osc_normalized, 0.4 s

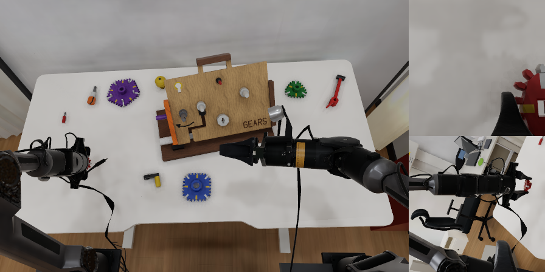R 234 -24 320, 13 97 -20, 39 -23 -89, 39. L 288 420 70, 30 23 -93, 96 -6 29, 43. Camera 14 -10 873, 41 6 -91, 2 -100 -6

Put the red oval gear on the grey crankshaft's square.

[0.000, 0.000, 0.000, 0.000, 0.000, 0.000, 0.19, 0.128, -0.311, 0.100, -0.256, -0.118, -0.054, 1.00]
